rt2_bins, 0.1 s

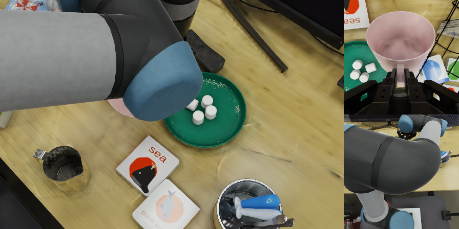R 559 -25 181, 1 21 -98, 8 98 21, 12. Camera 284 -315 704, 33 31 -89, 69 -73 0

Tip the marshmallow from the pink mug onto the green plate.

0 126 134 127 127 151 122 255
